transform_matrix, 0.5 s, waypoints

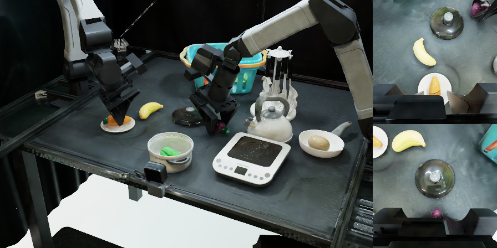R -28 -41 14, 15 36 -92, 93 -37 0, 58. L -127 236 33, 32 -27 -91, -65 -76 0, 62. Camera -1070 -435 656, 79 37 -49, 42 -91 -1
right matrix: 0.343 0.928 0.146 -0.028 0.855 -0.373 0.360 -0.041 0.389 0.001 -0.921 0.014; gripper: 0.058
left matrix: 0.691 -0.648 0.318 -0.127 -0.588 -0.761 -0.273 0.236 0.420 0.002 -0.908 0.033; gripper: 0.062

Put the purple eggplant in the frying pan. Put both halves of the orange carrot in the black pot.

right matrix: 0.363 0.917 0.164 -0.026 0.842 -0.398 0.364 -0.039 0.399 0.006 -0.917 0.016
left matrix: 0.686 -0.650 0.328 -0.124 -0.597 -0.760 -0.257 0.235 0.416 -0.019 -0.909 0.028
